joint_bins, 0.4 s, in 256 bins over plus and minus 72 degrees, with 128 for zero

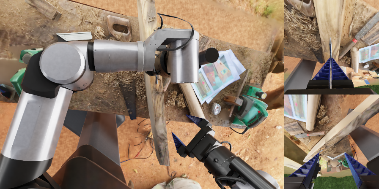R joints -91 -72 72 -114 -109 68 51, 322 -95 279, -5 28 -96, -98 -17 0, 87. L joints -68 40 -48 -74 81 92 -10, 406 98 161, -12 -17 -98, 82 -57 0, 6. Camera 343 301 811, -7 -34 -94, 72 -67 19

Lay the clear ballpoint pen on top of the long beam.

128 128 128 128 128 128 128 216 127 130 123 127 132 124 128 64
